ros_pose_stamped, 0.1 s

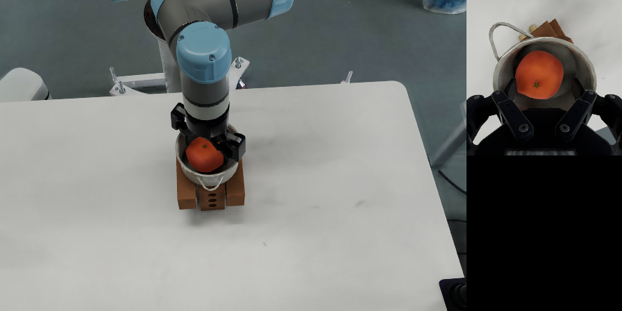R 449 279 151, 0 -1 -100, 12 99 -1, 82. Camera 842 485 973, -43 -17 -88, -40 92 2
pose: {position: {x: 0.4492, y: 0.2792, z: 0.1506}, orientation: {x: 0.060, y: 0.998, z: -0.004, w: 0.001}}
gripper: {position: 0.0823}

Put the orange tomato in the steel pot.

pose: {position: {x: 0.4501, y: 0.2795, z: 0.1748}, orientation: {x: 0.060, y: 0.998, z: -0.003, w: 0.002}}
gripper: {position: 0.0822}
